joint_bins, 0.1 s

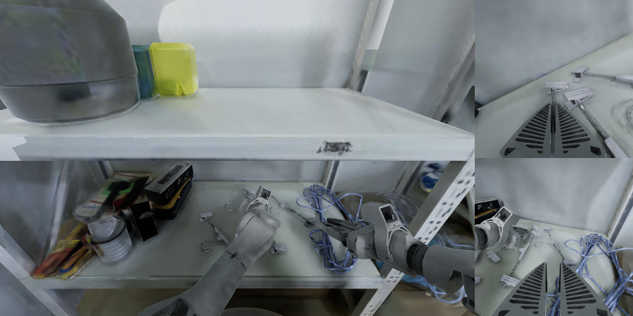R joints -88 -28 31 -151 37 -57 13, 453 -261 136, 80 29 -52, 34 -94 0, 24. L joints 32 -11 36 -79 3 49 33, 687 -27 21, 87 8 -48, -15 -89 -42, 5. Base. Camera 34 23 617, 87 0 -50, 0 -100 0

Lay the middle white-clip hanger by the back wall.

128 128 128 128 128 128 128 56 125 130 131 118 119 138 132 0 128 128 128
